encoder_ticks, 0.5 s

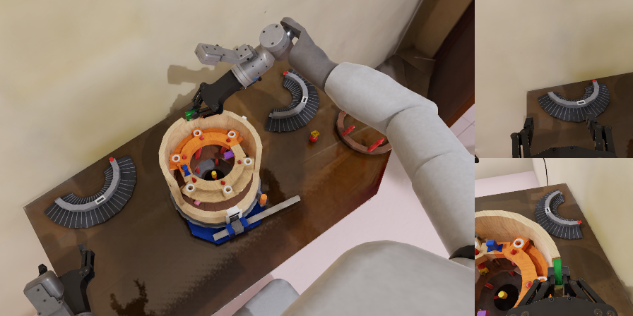R joints 62 37 -62 -40 38 -3 73, 579 -192 229, 22 84 -50, 97 -25 1, 10. L joints -16 68 60 -121 -59 -10 42, 468 216 212, 96 -15 -26, -16 -99 -1, 72. Camera 130 48 901, 37 -31 -88, -65 -76 0
2756,2465,1345,1597,2479,2014,2874,10,1863,2823,2725,676,1381,1937,2529,72

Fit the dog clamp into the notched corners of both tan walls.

2755,2458,1344,1610,2479,2002,2875,0,1863,2823,2725,676,1381,1937,2529,72
